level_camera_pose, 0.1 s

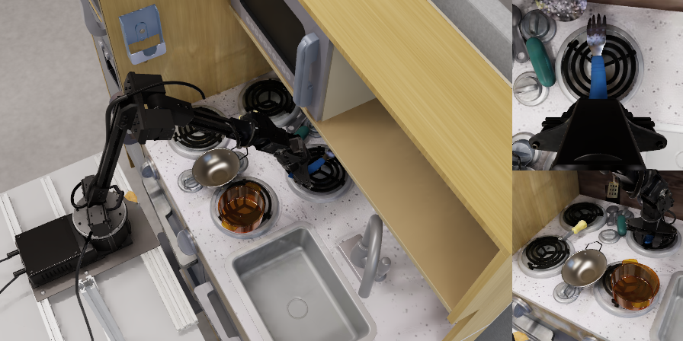R 90 1036 644, 27 94 18, 57 -1 -82, 23. Camera 1078, 1 85 53, 100 -1 0
R522759411527594518557499418023

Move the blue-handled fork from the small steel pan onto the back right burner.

R523760411528594519557499418000
